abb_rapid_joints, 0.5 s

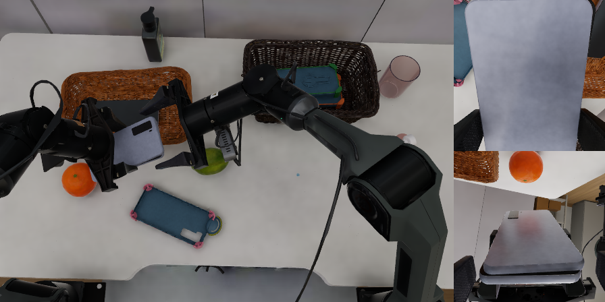R joints 36 120 -89 70 58 66, 283 127 214, -23 86 -45, -94 -32 -14, 99. L joints -9 79 -49 -25 50 -102, 270 189 191, 24 -37 -90, 94 31 12, 75. Camera 3 1 907, 35 0 -94, 2 -100 1
T_ROB_R: MoveAbsJ [36.3,120.4,-88.6,70.3,58.4,65.6], vmax, fine, tool0;
T_ROB_R: g_MoveTo 98.7;
T_ROB_L: MoveAbsJ [-9.1,79.4,-49.0,-24.9,49.6,-102.4], vmax, fine, tool0;
T_ROB_L: g_MoveTo 75.2;

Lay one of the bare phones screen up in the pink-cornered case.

T_ROB_R: MoveAbsJ [36.9,121.0,-89.3,70.7,57.4,66.7], vmax, fine, tool0;
T_ROB_R: g_MoveTo 57.4;
T_ROB_L: MoveAbsJ [-9.0,79.4,-48.9,-24.9,49.5,-102.2], vmax, fine, tool0;
T_ROB_L: g_MoveTo 34.2;
